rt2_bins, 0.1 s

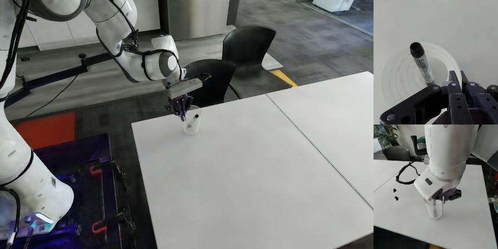R 525 217 103, 12 -32 -94, -98 -16 -8, 6. Camera 305 -431 771, 24 65 -72, 94 -34 0

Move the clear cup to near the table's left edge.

0 128 128 128 128 128 129 247
